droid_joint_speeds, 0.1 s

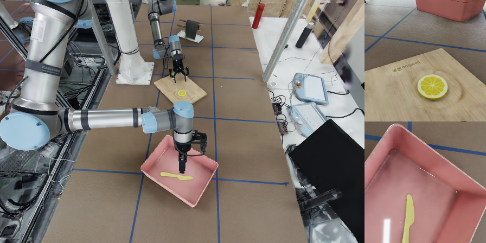R joints 73 -104 107 -84 113 18, 412 -806 169, 1 -34 -94, 2 -94 34, 87. L joints -16 -135 -65 -167 -93 -10, 352 -124 50, 20 -77 -61, -97 -25 0, 74. Camera 434 -1137 996, -4 57 -82, 100 7 0

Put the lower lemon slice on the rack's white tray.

[0.00, 0.00, 0.00, 0.00, 0.00, 0.00, 0.00, -0.02, -0.04, 0.07, -0.04, -0.06, 0.03, 0.15]
